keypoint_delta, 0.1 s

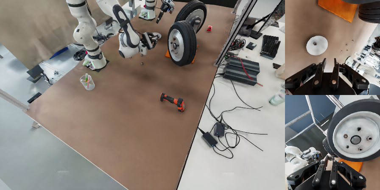R 108 617 993, 79 2 62, 42 72 -55, 20. L 143 693 1400, -49 72 -49, -10 -60 -79, 34. Camera 863, -2 83 56, 100 2 0

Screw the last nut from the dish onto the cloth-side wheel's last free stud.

R516504463518513477502480494 L498523485516530516518520533
